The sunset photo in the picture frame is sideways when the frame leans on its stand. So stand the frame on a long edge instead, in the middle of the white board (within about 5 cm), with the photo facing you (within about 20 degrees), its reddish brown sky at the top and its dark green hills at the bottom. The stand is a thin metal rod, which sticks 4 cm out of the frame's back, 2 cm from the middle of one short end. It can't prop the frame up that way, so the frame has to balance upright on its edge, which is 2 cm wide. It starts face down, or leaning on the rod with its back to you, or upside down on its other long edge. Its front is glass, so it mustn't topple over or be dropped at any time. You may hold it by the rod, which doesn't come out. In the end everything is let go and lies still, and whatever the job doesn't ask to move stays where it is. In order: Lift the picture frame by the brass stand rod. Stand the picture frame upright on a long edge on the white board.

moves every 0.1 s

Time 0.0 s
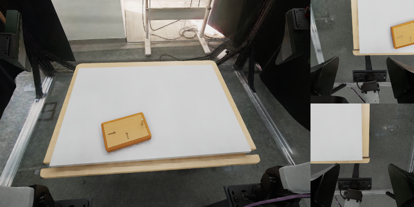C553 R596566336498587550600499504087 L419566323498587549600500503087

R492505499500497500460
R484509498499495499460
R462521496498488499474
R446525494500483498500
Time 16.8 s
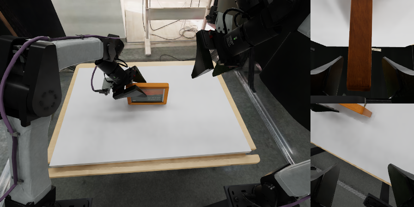C553 R541584340454581536586531540086 L496623358553585502497499600078

L497471501501500501516
L496457500
L490444497
L485436493
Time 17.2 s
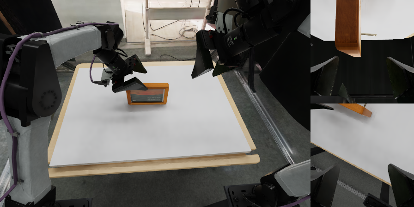C553 R541584340454581536586531540086 L496611361554584504497496600087

L481446489497500502500
L480459487496500503500
L484477485496500503500
L489488486496501502500
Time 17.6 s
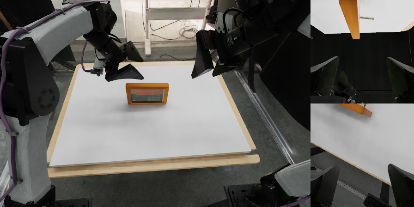C553 R541584340454581536586531540086 L493600361553584504497497600087

L492493489497501502500
L493492492
L493492494
L494492496
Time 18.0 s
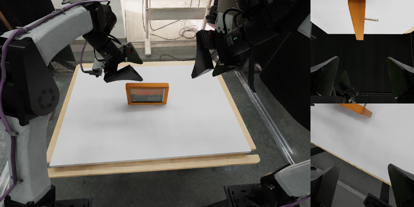C553 R541584340454581536586531540086 L492601359553585502498500600087

L494492497
L496492498
L497493499
L499494499
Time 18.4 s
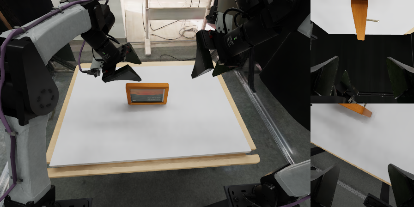C553 R541584340454581536586531540086 L491600359552585500498501600087

L499494500
L499495500
L500496500
L500498500
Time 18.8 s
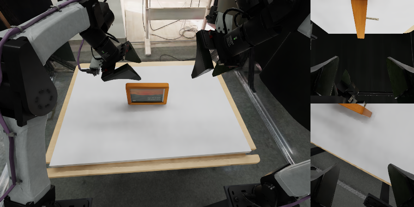C553 R541584340454581536586531540086 L491598358552585502498499600087

hold
hold
hold
hold
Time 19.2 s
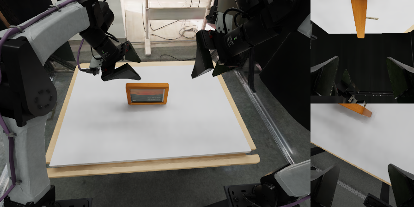C553 R541584340454581536586531540086 L491598358552585502498499600087

hold
hold
hold
hold
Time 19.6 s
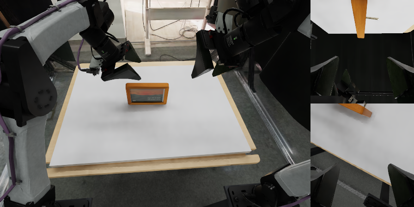C553 R541584340454581536586531540086 L491598358552585502498499600087

hold
hold
hold
hold
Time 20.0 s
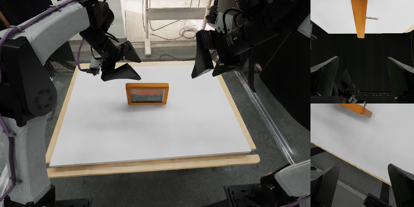C553 R541584340454581536586531540086 L491598358552585502498499600087

done
